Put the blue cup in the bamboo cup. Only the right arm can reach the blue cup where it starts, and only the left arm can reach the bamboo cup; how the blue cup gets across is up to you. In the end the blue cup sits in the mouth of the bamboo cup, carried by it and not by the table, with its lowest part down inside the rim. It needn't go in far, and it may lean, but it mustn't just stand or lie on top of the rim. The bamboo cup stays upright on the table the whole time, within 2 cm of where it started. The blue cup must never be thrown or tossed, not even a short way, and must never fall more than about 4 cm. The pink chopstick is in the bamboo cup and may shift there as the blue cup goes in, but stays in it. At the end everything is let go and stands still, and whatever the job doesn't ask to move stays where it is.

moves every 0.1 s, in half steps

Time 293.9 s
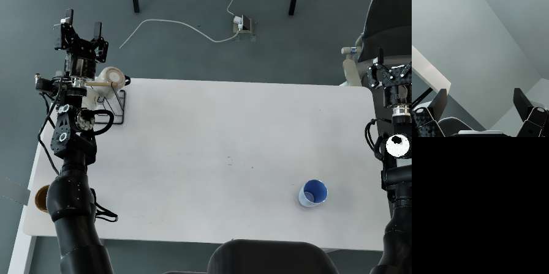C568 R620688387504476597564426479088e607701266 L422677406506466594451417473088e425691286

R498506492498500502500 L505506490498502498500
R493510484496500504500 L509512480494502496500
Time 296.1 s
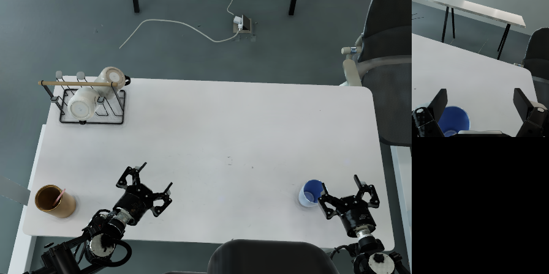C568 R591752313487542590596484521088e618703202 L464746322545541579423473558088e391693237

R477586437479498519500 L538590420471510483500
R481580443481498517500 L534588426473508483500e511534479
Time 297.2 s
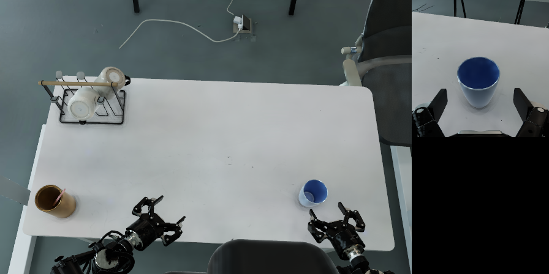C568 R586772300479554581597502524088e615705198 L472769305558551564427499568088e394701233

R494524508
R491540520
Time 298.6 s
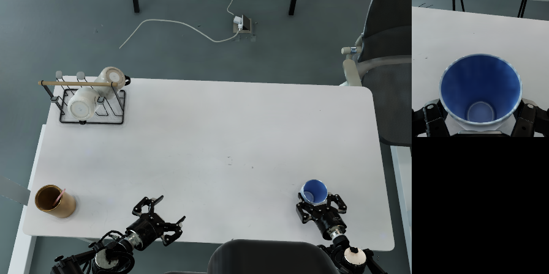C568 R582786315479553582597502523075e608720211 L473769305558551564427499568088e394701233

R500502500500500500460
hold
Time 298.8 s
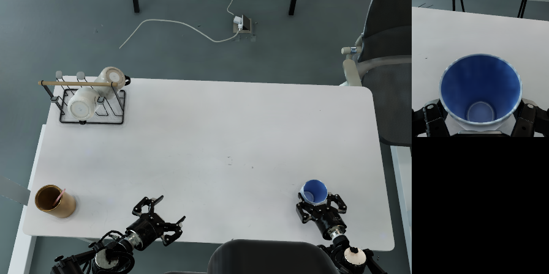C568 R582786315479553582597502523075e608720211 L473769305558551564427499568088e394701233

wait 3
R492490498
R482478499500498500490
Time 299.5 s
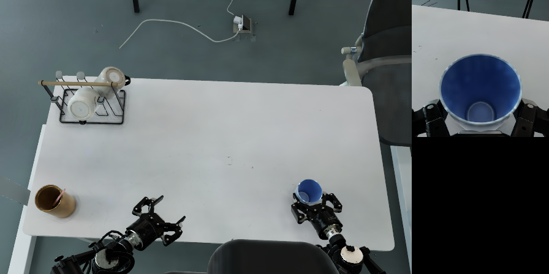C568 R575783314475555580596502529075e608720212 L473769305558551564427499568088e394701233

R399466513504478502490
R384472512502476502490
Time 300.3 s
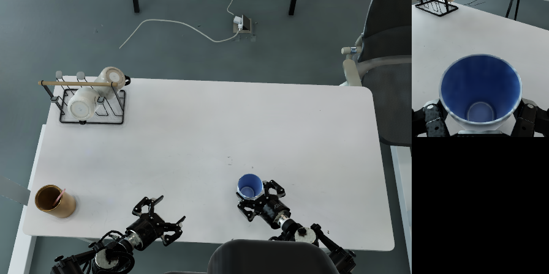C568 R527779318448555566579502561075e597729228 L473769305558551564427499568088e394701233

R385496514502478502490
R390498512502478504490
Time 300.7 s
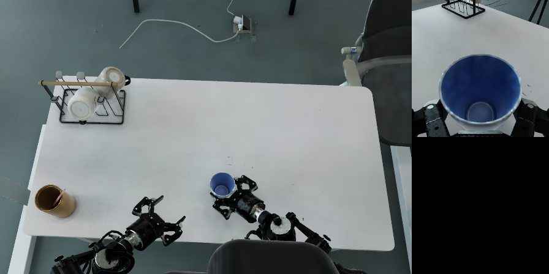C568 R507782319439555557569502572075e587732238 L473769305558551564427499568088e394701233

R440514509502490502490
R456520506502494502490
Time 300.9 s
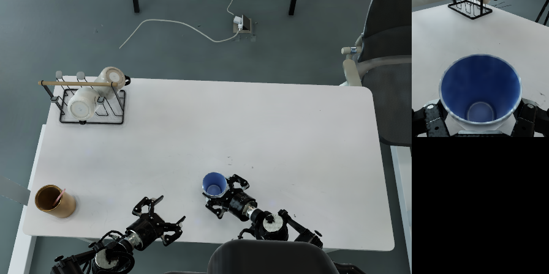C568 R501784320437554556567502574075e584732241 L473769305558551564427499568088e394701233

R476518503e485496525
R488514503e497494522
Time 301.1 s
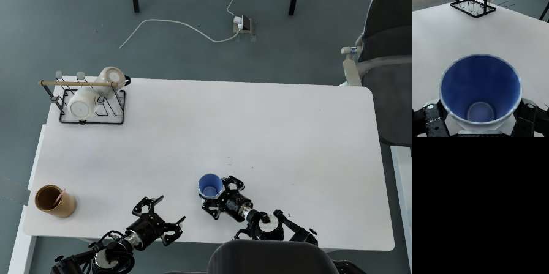C568 R499786320436554555566503575075e582732243 L473769305558551564427499568088e394701233

R500504508
R502500506
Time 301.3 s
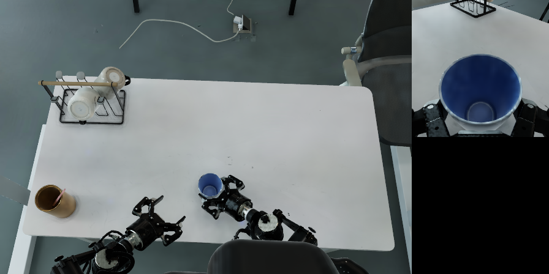C568 R499787320436554555566503575075e582731245 L473769305558551564427499568088e394701233

hold
hold
hold
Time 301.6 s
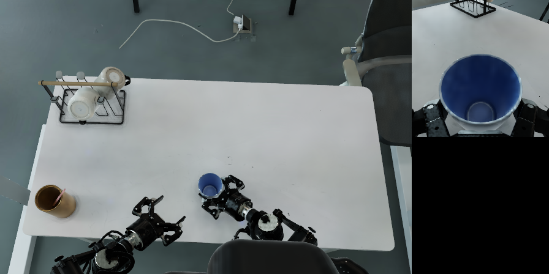C568 R499787320436554555566502575075e582731245 L473769305558551564427499568088e394701233

R502498502500502500514
R502498502500502500513
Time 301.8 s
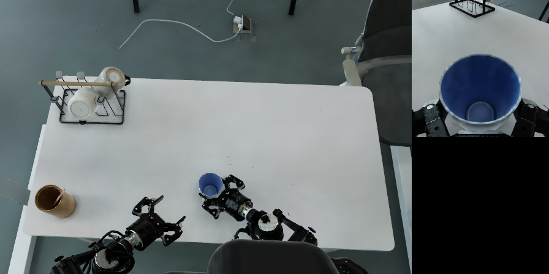C568 R499787320436554555567502574080e582731245 L473769305558551564427499568088e394701233

R500498500500500500511
hold
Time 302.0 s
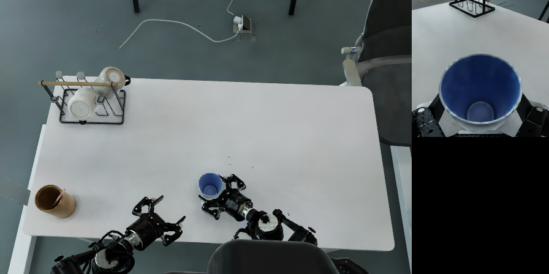C568 R499787320436554555567502574087e582731245 L473769305558551564427499568088e394701233

hold
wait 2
R511490489
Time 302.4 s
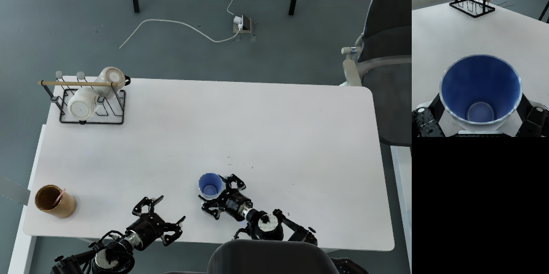C568 R499786320436554555567502574087e582731245 L473769305558551564427499568088e394701233

R525482479
R554470461 L512502503
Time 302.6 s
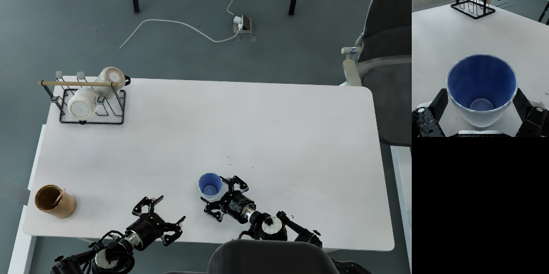C568 R501784318436553555566502575087e585731243 L473769305558551564427499568088e394701233

R575458448 L522502507
R595460445500510498500 L547502516
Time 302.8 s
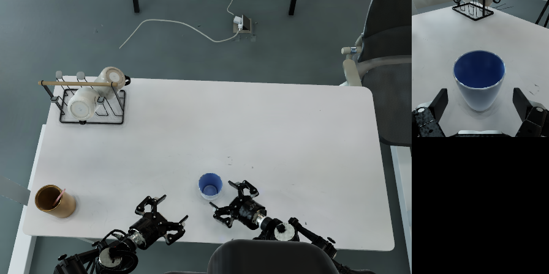C568 R510778312437553556568502574087e595729235 L476770306557552563426499568088e396704234

R603462449500520498500 L565502523
R598472453498520500500 L567498525
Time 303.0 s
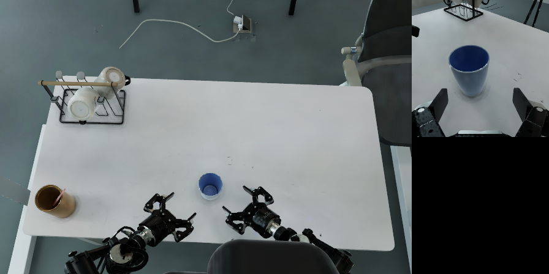C568 R520774307441553561573502568087e603726228 L482770308557552563426499568088e399708236

R588480461498518500500 L559498521
R567490477500514498500 L541500516
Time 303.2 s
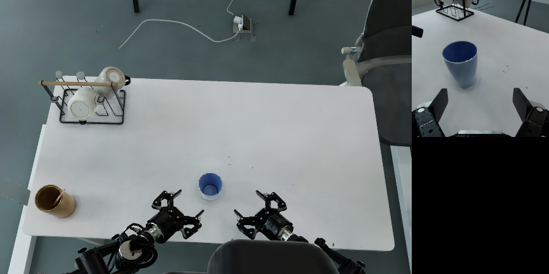C568 R528772304445553564577503564087e607722222 L487770310558552563427499568088e401712238

R543494484500508498500 L529500511
R522498493 L512500505
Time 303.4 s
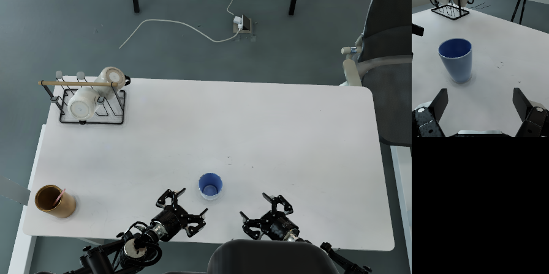C568 R532771303446553565578502562087e609721220 L489770311558551563427499568088e403714239

R508500498 L504500502
hold
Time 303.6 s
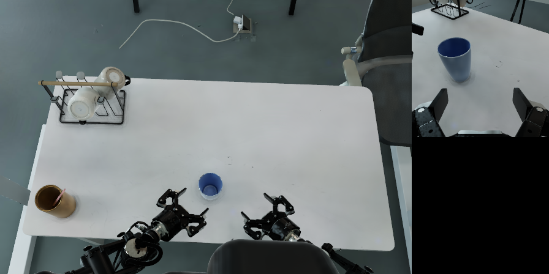C568 R532771303447553566578502562087e609720219 L490770311558551563427499568088e403714239

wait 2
L504510506
L509520514
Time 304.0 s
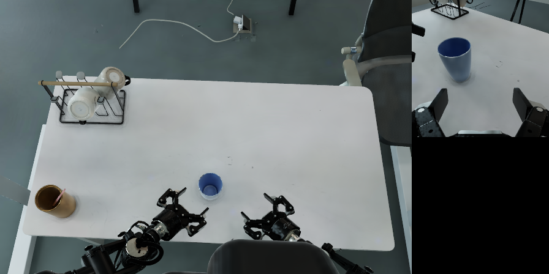C568 R532771303447553566578502562087e609720219 L490772312558552564426499568088e404715240

L523528527
L534534538
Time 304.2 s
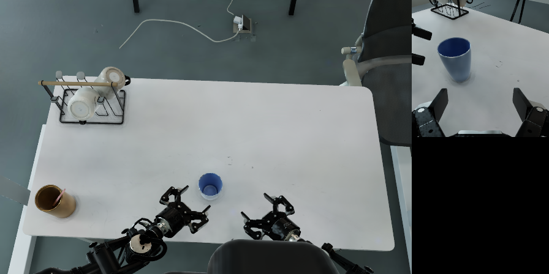C568 R532771303447553566578502562087e609720219 L492776315557552564426498568088e407718242

L542530544
L544524544
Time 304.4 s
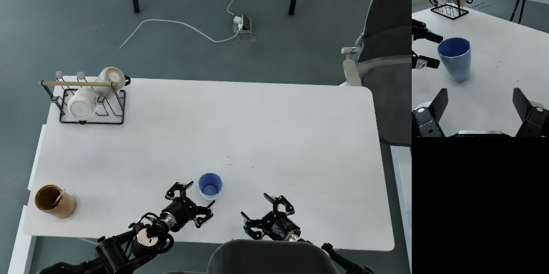C568 R532771303447553566578502562087e609720219 L496779319557552564426498568088e412721245

L540518536
L534516528
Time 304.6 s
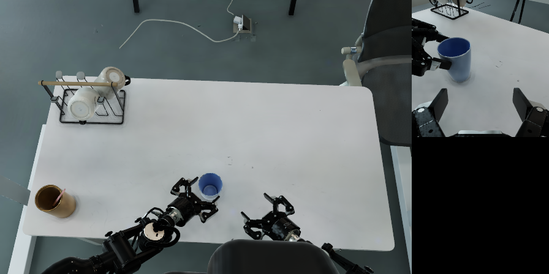C568 R532771303447553566578502562087e609720219 L499781323557551564426498568088e415723247

L523512519
L517506513
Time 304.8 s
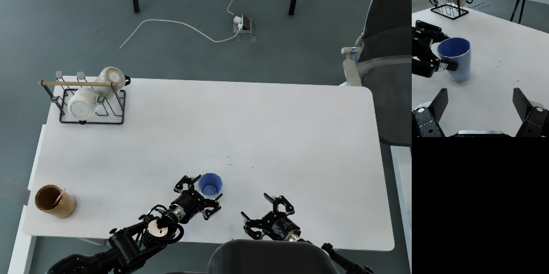C568 R532771303447553566578502562087e609720219 L501782325557551564426498568088e418724249

L510502505500500498460
L506500502500500498460
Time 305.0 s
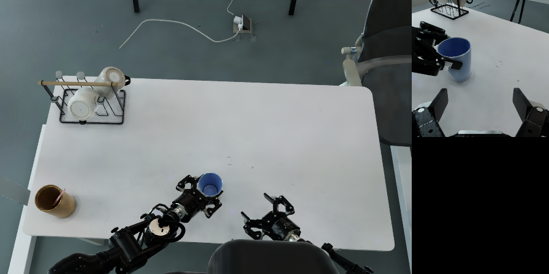C568 R532771303447553566578502562087e609720219 L502782325558551564426499568077e418724249

L502502500500500498460
L500502498500500500460
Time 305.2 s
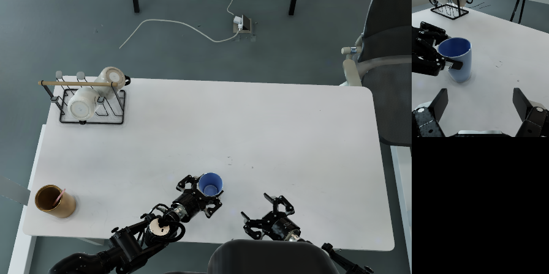C568 R532771303447553566578502562087e609720219 L502782325558551564426499568077e419724249

L500502498500500500460
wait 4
L498484502
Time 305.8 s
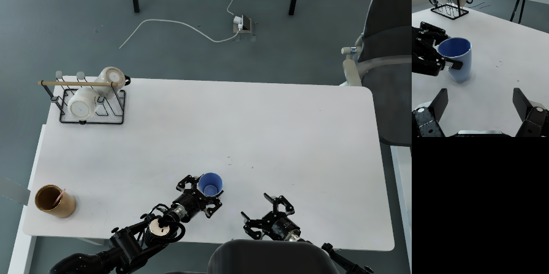C568 R532771303447553566578502562087e609720219 L502782325558551564427499568077e418724249

L494466504
L473434521500490500490
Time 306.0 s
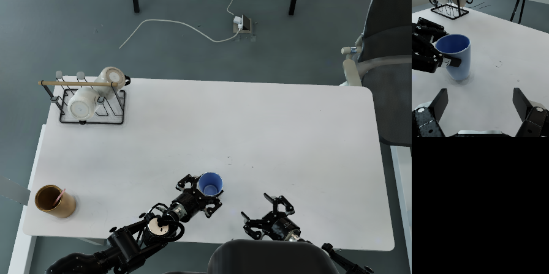C568 R532771303447553566578502562087e609720219 L502780325558551563427499568077e417724249

L456414530502484500490
L432408534502480500490
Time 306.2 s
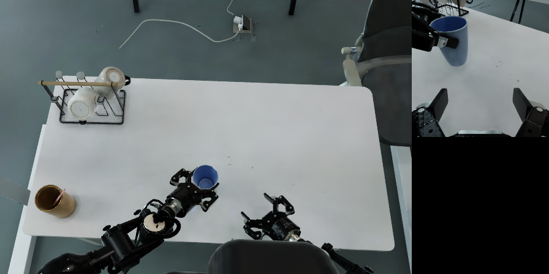C568 R532771303447553566578502562087e609720219 L496769329553551568421500562077e413720249

L410416535500476500490
L396424535502474502490
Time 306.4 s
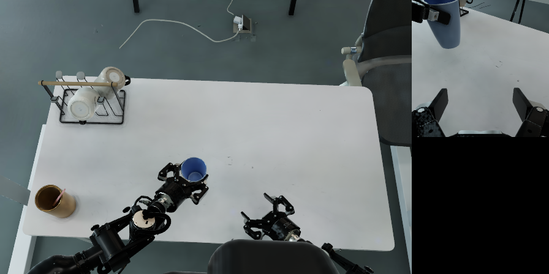C568 R532771303447553566578502562087e609720219 L486760332547551572416500554077e408717247

L389432532502476502490
L383442528500476502490
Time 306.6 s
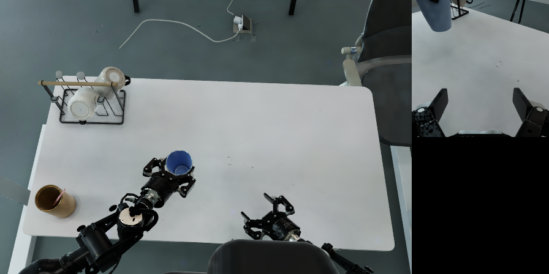C568 R532771303447553566578502562087e609720219 L475753335540551576412500547077e403712245

L377448528500474502490
L375454522500474502490
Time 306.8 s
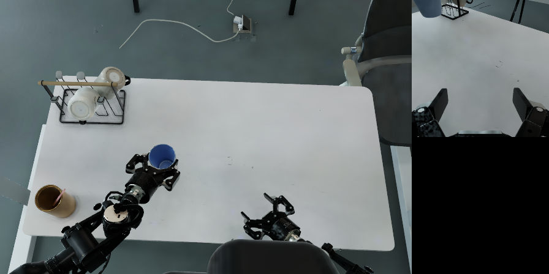C568 R532771303447553566578502562087e609720219 L462748338533551579408501538077e398707242

L373456521502474504490
L371460515500474504490e466446462
